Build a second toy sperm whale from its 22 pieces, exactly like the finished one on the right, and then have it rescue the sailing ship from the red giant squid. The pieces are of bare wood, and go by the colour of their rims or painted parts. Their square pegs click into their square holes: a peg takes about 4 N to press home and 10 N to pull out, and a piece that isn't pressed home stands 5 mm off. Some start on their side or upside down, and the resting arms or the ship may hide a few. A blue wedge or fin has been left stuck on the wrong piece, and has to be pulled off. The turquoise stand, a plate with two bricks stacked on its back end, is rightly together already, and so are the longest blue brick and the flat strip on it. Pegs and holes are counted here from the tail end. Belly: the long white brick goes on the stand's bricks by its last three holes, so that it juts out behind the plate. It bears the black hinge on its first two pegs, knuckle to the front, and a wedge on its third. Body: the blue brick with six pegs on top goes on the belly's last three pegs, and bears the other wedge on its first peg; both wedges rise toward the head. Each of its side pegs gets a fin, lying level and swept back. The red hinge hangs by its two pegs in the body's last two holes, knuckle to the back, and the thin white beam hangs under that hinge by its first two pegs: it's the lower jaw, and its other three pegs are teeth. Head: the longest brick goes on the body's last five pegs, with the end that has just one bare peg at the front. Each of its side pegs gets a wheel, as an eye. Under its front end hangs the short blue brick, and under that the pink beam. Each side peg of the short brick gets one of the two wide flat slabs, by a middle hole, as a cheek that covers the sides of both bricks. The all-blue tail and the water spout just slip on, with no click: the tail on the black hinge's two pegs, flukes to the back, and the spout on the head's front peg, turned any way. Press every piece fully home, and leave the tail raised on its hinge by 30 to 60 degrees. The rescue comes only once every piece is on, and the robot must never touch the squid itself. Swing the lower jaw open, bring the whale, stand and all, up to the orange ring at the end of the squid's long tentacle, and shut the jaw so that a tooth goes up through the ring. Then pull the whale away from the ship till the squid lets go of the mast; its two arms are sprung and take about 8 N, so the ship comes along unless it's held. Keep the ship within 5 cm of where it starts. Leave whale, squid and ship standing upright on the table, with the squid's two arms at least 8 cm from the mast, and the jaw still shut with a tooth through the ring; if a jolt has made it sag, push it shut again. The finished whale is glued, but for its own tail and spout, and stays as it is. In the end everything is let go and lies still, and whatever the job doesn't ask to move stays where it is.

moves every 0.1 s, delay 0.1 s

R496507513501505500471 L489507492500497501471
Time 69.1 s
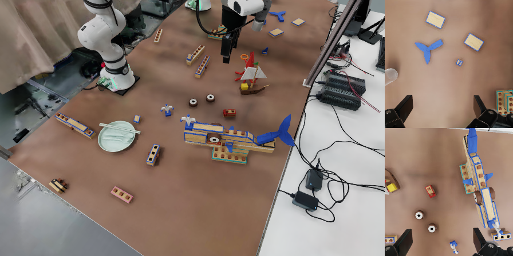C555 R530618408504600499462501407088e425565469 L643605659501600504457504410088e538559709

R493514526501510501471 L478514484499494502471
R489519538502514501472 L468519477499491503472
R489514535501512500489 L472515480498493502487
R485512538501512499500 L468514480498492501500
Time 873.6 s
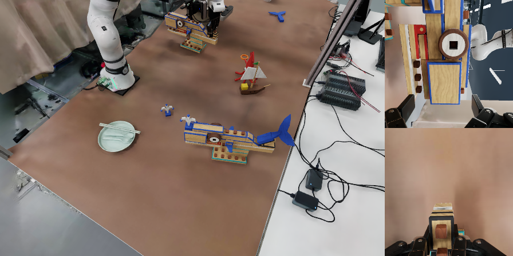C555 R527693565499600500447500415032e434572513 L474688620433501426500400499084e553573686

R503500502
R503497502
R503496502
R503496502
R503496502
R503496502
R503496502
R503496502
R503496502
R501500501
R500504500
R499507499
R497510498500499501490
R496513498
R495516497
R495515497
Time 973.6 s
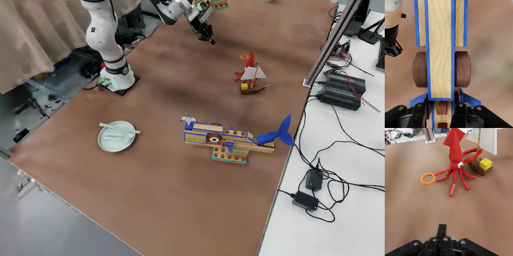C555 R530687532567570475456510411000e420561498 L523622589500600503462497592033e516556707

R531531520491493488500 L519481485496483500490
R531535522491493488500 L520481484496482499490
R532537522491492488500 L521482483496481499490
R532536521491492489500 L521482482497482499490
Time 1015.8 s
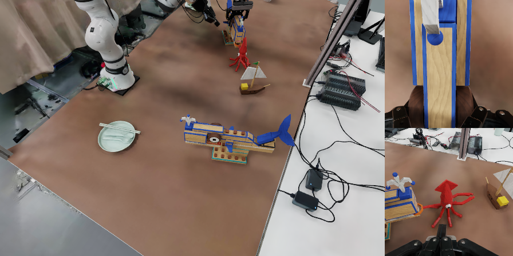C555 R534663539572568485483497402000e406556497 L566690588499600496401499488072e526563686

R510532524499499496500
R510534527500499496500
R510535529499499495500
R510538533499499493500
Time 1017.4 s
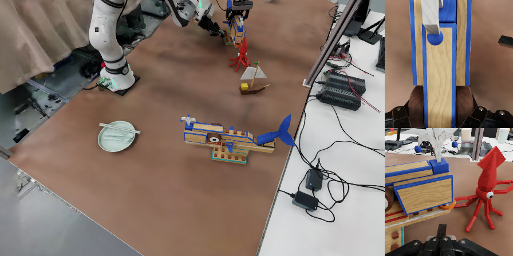C555 R547697566583551478475500403000e445580510 L566690588499600496401499488072e526563686

R507532527498497494500
R506530526498497495500
R506526523499497496500
R505521521499497496500
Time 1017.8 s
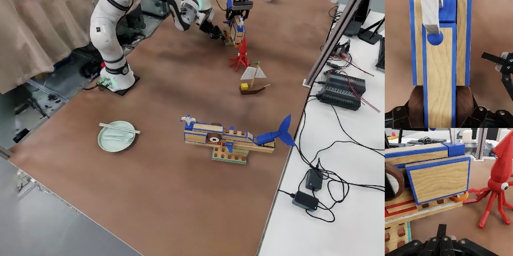C555 R550705572585548477474501404000e450588515 L566690588499600496401499488072e526563686

R504518519498497496500
R502515518498497496500
R501513516498496496500
R500512515498496496500
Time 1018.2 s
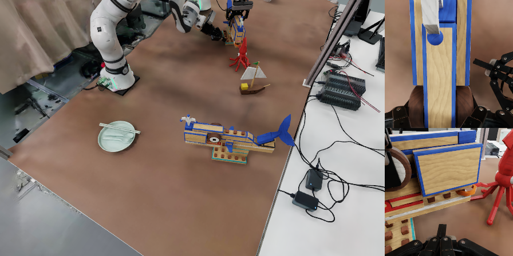C555 R551709575586545476473501404000e453593518 L566690588499600496401499488072e526563686

R500511514498496497500
R499510514499496497500
R499510514499496497500
R498508512499496497500
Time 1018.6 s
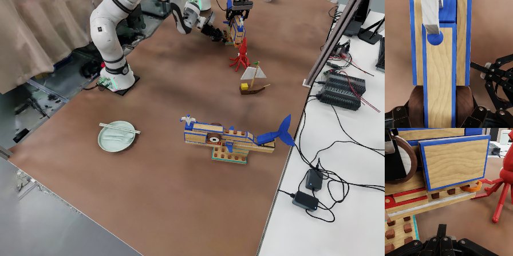C555 R552711577586544476472501404000e454596519 L566690588499600496401499488072e526563686

R497506510498496497500
R496504509498496498500
R496503509498495498500
R495502508498495498500
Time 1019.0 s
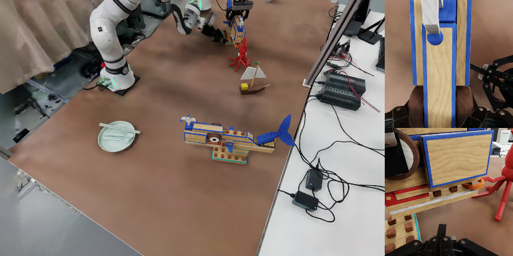C555 R553712577586544475472502404000e454597520 L566690588499600496401499488072e526563686

R495502508498495498500
R495503506499496499500
R495502504
R496501501
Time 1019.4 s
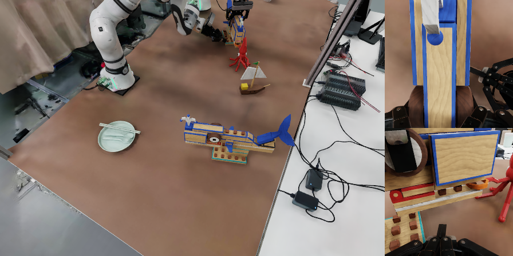C555 R552712580588542478475501403000e454597522 L566690588499600496401499488072e526563686

R497500499
R498500498
R498499498
R499498498
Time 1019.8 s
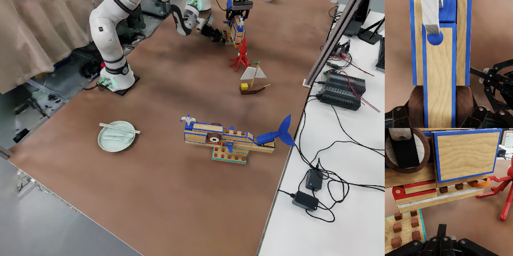C555 R552713580588542478476500403000e454597522 L566690588499600496401499488072e526563686

R499497499
R499497499
R499497498
R500497498
R500497498
R500497498
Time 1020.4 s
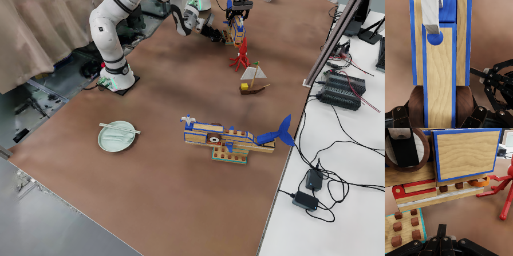C555 R552713580588542479476501403000e454597522 L566690588499600496401499488072e526563686

R499498499
R499500499
hold
hold
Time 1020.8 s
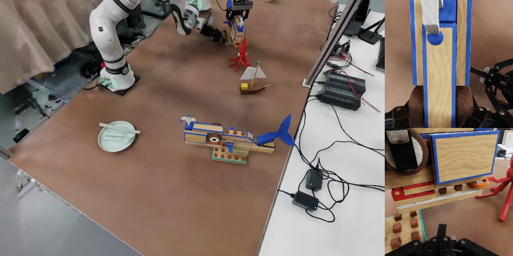C555 R551712579588542479476501403000e454596521 L566690588499600496401499488072e526563686

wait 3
R507506498
R514511496
R521515494499500501500
R526519494
R527518497
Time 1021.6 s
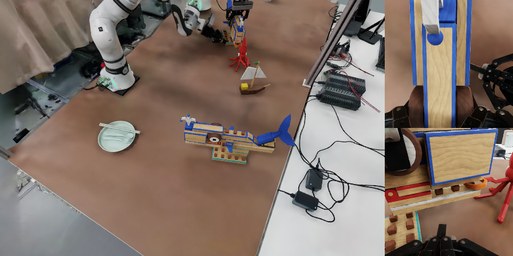C555 R555713576588543478476501403000e455597521 L566690588499600496401499488072e526563686

R526517500
R524515503
R523513504
R523511503
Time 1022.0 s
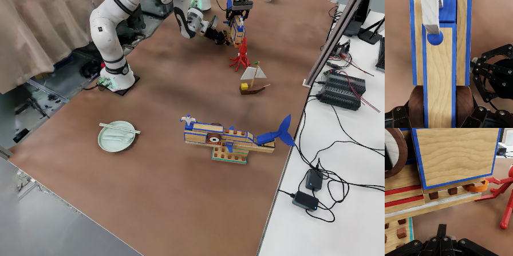C555 R559715575588543478475501403000e456599520 L566690588499600496401499488072e526563686

R524511502
R524511502
R524511502
R520512503
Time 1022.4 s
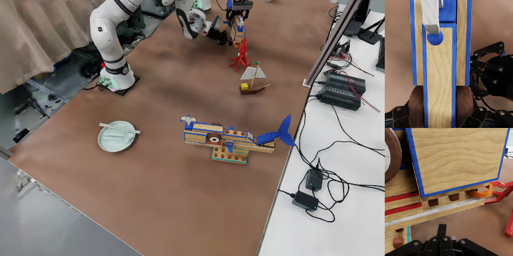C555 R564715574588543478475501403000e457601519 L566690588499600496401499488072e526563686

R515511504
R511508505
R509504506
R509501506
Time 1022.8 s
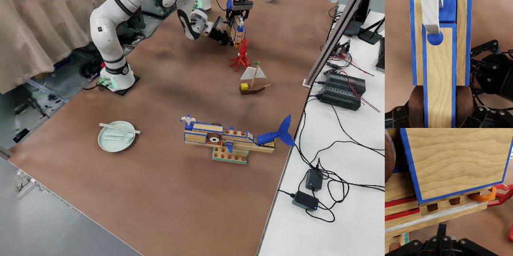C555 R565715574588543478475502403000e458602519 L566690588499600496401499488072e526563686

R508498505
R507498505
R506498505
R506498504
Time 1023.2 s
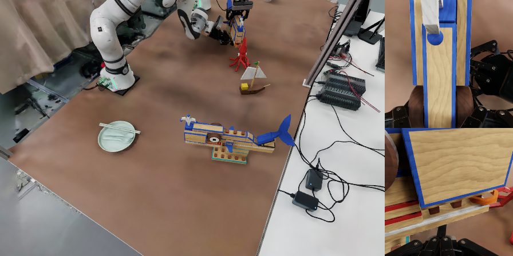C555 R566715574588543479476501403000e458602519 L566690588499600496401499488072e526563686

R505498504
R505497504
R504497504
R504497504
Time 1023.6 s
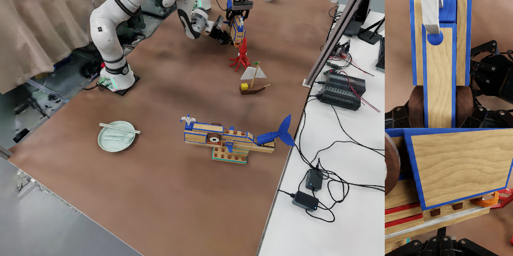C555 R566714574588542479476501403000e458602519 L566690588499600496401499488072e526563686

R504497503
R503498503
R503498503
R503498503
R503498503
R503498503
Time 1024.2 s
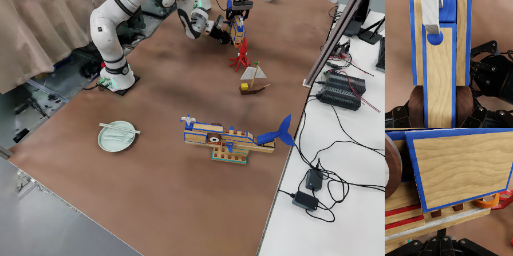C555 R566714574588542479476501403000e458602519 L566690588499600496401499488072e526563686

R504498503
R503498502
R503499501
R503499501
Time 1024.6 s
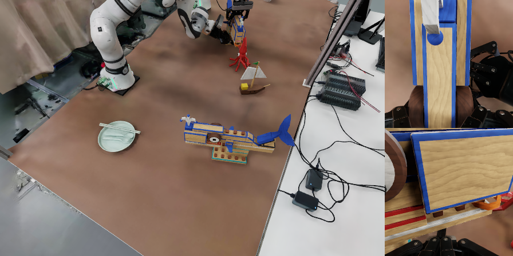C555 R566713575588543479477499403000e458602519 L566690588499600496401498488072e526563686

R503499501
R502499501
R502499501
R502499501
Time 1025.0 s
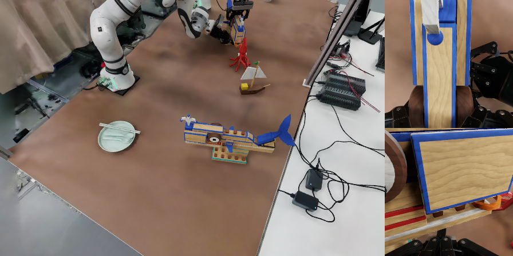C555 R567713575587544478476500403000e458602519 L566690588499600496401498488072e526563686

R502504502
R501508502
R488502505
R474495508
R462489510
R452484509
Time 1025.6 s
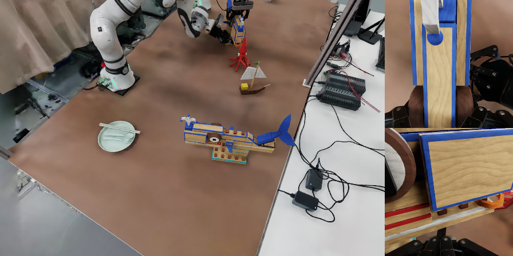C555 R564713578587544479476501403000e457601520 L566690588499600496401498488072e526563686

R444480505 L500500500
R441478501
R452484494499500499500
R452485493499497498540 L500500500500500500516
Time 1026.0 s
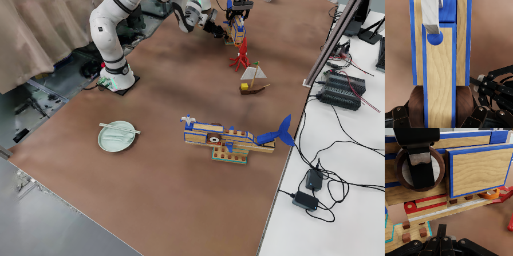C555 R552706584588543480478500402000e452594521 L566690588499600496401498488072e526564686

R450487492500495497540 L500500500500500500516
R445486494500493496540 L500500500500500500516
R454488493500494496536 L500499500500500500512
R453485495500492494522 L501497499
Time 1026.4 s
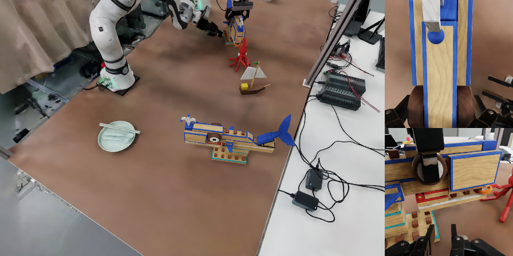C555 R542703586589543484482500402041e448588521 L566691589499600497401498488088e526564686

R452484497500491494509 L501495498
R448483499500489493500 L501495498
R457486496500491494500 L501495498
R455484496500491494500 L501496499
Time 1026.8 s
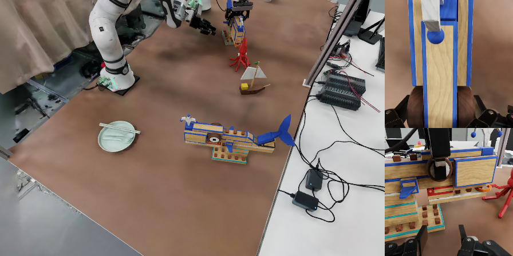C555 R531699589591540491491500400050e442582521 L566691588499600497401498488088e527564685

R454483496501490494500 L500497500
R449482498501489494500 L500497501
R458485495501491494500 L500498502
R456484495501491494500 L500498502
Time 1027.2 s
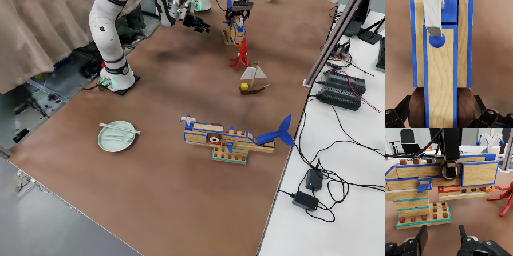C555 R520695592593537499499500400050e437577521 L566690588499600496401498488088e527564686

R455483496501490494500 L500498502
R450482498501489494500 L500499502
R459485495501491495500 L500500502
R471488491501494496500e482484491 L500492503
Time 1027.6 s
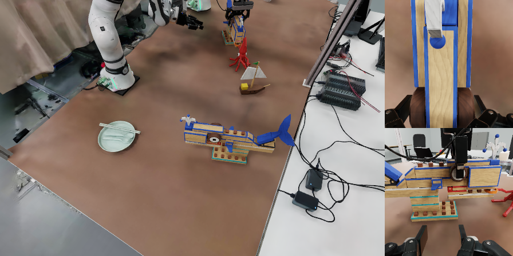C555 R509691595594533507508499400050e431573520 L566689588499600496401498488088e526563686

R483492488502496496500e489489491 L500484503
R490497486502497497500 L500475503
R494501485502498498500 L500470502
R494502485 L501468502
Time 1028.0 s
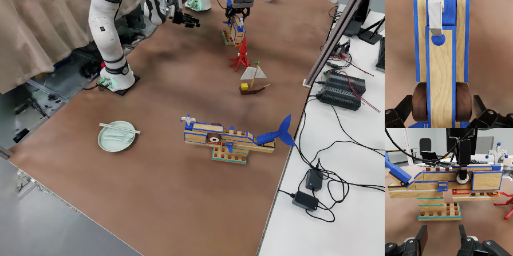C555 R507689595594531509510499401050e429571519 L566684588498600496401498488088e526562689

R493501487 L502469501
R494499491 L503471501
R496497496 L504472500
R498496499e502499495 L504466500
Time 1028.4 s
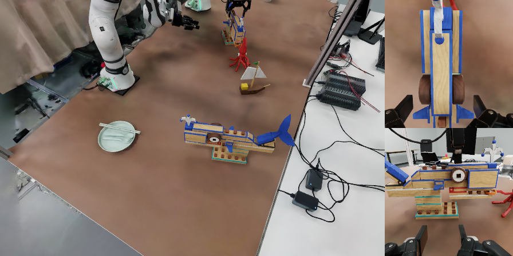C555 R505690591595531510511500401050e429570518 L565675589497600496401497489088e525560694

R500498501e505501495 L505462499
R501500502 L505460499
R502503501 L505470498
R502504502 L504475498
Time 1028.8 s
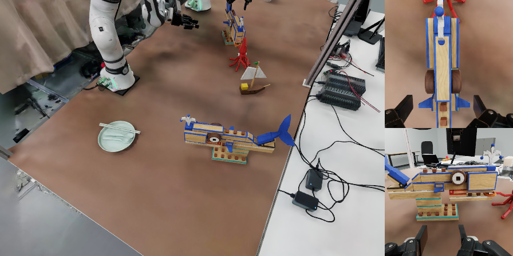C555 R505689591595530511511501401050e428570517 L565664589497600495401497489088e524559698

R501504502 L504480498
R500504503 L504483498
R501504502 L504484498
R501504502e510505497 L504486498501498498500
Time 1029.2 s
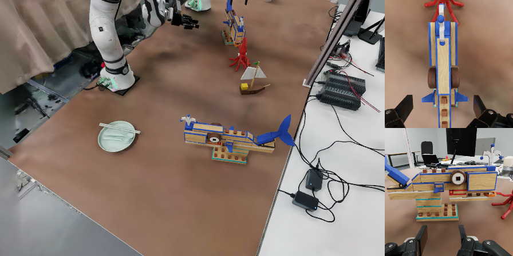C555 R505688591595530511511501401050e429570516 L565657589497600496401497490088e523558700

R501504501e511505496 L504488498501498498500
R502505501 L504489498501498498500
R502505501 L504490498501498498500
R501503501 L504490497501498498500
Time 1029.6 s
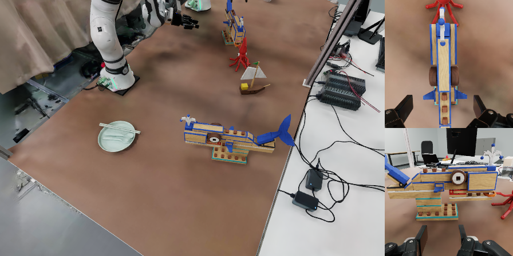C555 R505690591595530511511500401050e431570516 L565654589497600496401497490088e523558701

R501500503 L504491497501498498500
R501498504 L504494497501498498500
R501498503 L504497498501498498500
L504499498501498498500
